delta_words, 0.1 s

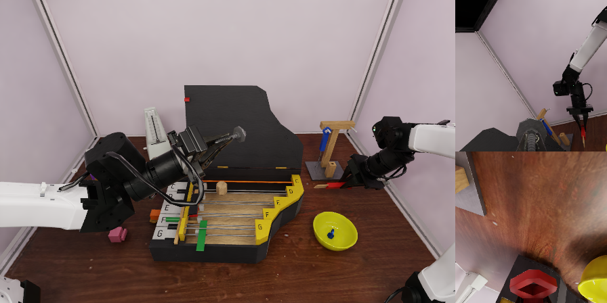R 342 527 505, -43 87 25, 13 34 -93, 14. L -6 260 364, 89 -31 34, 46 57 -68, 7. Camera 630, 0 62 78, 100 1 0

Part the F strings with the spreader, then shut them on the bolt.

R left 21 up 36 away 10 tipaway 14 ccw 13 tipleft 2 close 14 L right 0 tipaway 0 close 7
